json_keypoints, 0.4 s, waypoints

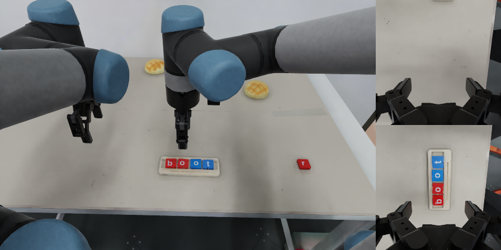R 324 57 137, -1 -1 -100, -100 1 1, 84. L 332 290 142, 0 0 -100, -100 0 0, 85. Camera -116 41 593, 72 1 -70, 2 -100 1
{"right": {"points": [325.1, 57.6, 257.4, 376.4, 56.4, 137.0, 272.0, 57.0, 137.8]}, "left": {"points": [332.6, 289.9, 262.3, 279.7, 289.8, 142.5, 384.5, 289.9, 142.1]}}

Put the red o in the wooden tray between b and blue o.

{"right": {"points": [324.6, 57.1, 262.2, 376.0, 56.3, 141.8, 271.5, 56.9, 142.5]}, "left": {"points": [332.3, 290.0, 262.0, 279.3, 290.1, 142.2, 384.3, 290.1, 141.8]}}
